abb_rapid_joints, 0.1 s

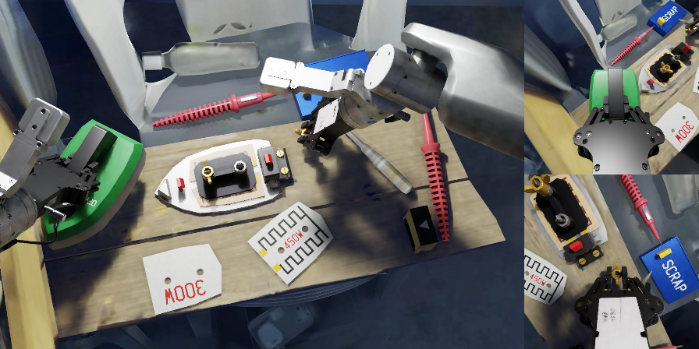R joints 85 34 -109 -77 68 39 24, 516 -93 100, 20 38 -91, 89 -46 0, 16. L joints -67 70 81 -101 -71 34 -13, 502 230 191, 54 -46 -71, -65 -76 0, 22. Camera 124 68 1119, 32 -7 -95, -22 -97 0
T_ROB_R: MoveAbsJ [85.5,33.6,-109.3,-76.6,67.7,39.1,23.5], vmax, fine, tool0;
T_ROB_R: g_MoveTo 15.7;
T_ROB_L: MoveAbsJ [-67.1,69.6,81.0,-101.1,-71.1,34.0,-13.1], vmax, fine, tool0;
T_ROB_L: g_MoveTo 21.9;

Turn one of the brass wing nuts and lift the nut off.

T_ROB_R: MoveAbsJ [84.0,33.6,-109.0,-76.1,68.5,38.9,21.6], vmax, fine, tool0;
T_ROB_R: g_MoveTo 0.0;
T_ROB_L: g_MoveTo 0.0;
